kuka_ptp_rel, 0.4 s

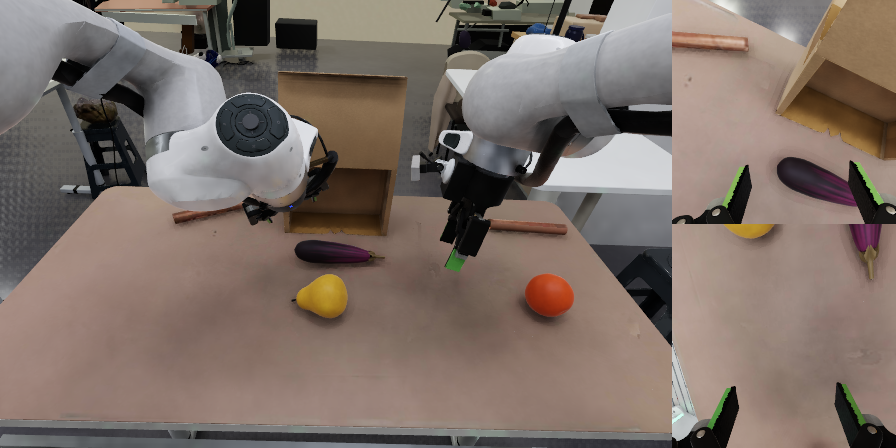R joints -6 -11 28 -132 21 116 -67, 407 -177 128, -16 20 -97, 97 -16 -19, 88. L joints -9 -8 -24 -139 54 159 -106, 506 107 145, 65 -1 -76, 36 -88 32, 88. Camera -64 33 559, 78 -2 -62, 1 -100 4

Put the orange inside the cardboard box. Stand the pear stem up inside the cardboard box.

R: PTP_REL {A1 -1.59, A2 -5.41, A3 -1.66, A4 -4.38, A5 -2.87, A6 -0.79, A7 4.32}
L: PTP_REL {A1 -3.42, A2 -0.65, A3 2.36, A4 -0.82, A5 -15.08, A6 -0.70, A7 6.76}
